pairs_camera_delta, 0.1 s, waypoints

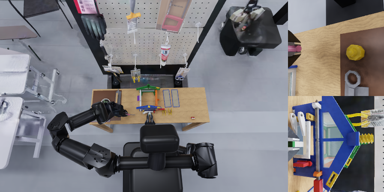R 46 158 1269, 0 -84 54, 100 1 1, 10. L -144 142 1217, 47 36 81, 3 -92 39, 11. Camera 1354, 0 -32 -95

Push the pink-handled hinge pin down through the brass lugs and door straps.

R: position x=+0 y=-3 z=+1 rotation rx=-0.1 ry=+0.3 rz=-0.3 grip=-10 | L: position x=+0 y=-7 z=-20 rotation rx=+0.1 ry=+0.2 rz=-0.2 grip=-11
